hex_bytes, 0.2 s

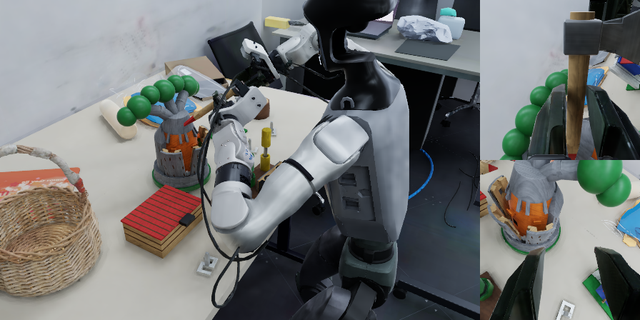R -7 397 921, -84 54 -6, -18 -17 97, 38. L -34 375 811, -13 -5 99, 57 81 11, 14. Camera 609, 0 55 84, 100 -1 0

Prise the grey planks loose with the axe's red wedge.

8008008008008008008597F98337AE75884CAACFFF
